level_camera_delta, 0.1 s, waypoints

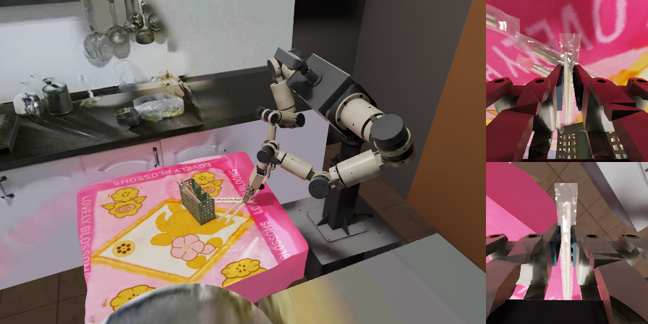R 125 1117 1512, -7 98 -16, 91 0 -41, 10. L 12 1102 1300, -36 93 1, -2 0 -100, 10. Camera 1125, 0 56 83, 100 0 0

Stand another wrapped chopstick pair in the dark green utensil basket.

R500500500500500500497 L500499500500500499498
